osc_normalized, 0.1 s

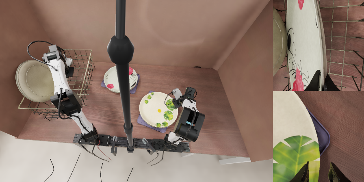R 330 -322 75, 53 11 -84, 46 -87 18, 21. L 338 459 274, 23 25 -94, 10 -97 -24, 3. Camera -180 -30 964, 54 2 -84, 8 -100 2

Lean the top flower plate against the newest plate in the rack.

[0.000, 0.000, 0.000, 0.000, 0.000, 0.000, 0.58, 0.002, 0.001, 0.005, 0.000, 0.000, 0.000, 1.00]
